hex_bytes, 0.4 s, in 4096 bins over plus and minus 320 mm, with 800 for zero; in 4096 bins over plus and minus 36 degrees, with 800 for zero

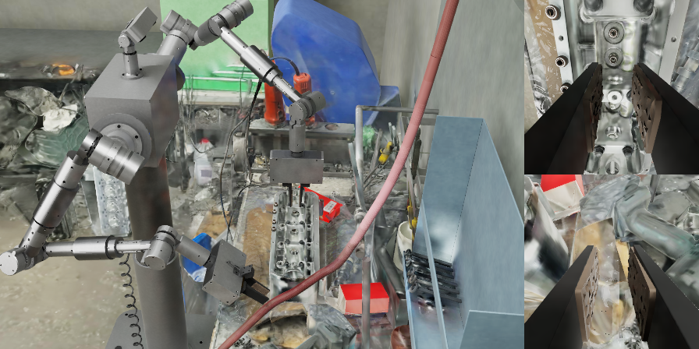R 1 1144 1128, 78 62 -6, -10 2 -99, 19. L 98 1081 1442, 1 100 -1, 100 -1 -6, 19. Camera 1301, 0 56 83, 100 0 0

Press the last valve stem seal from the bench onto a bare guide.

800800800800800800C02A459B98AF8087AB821C30
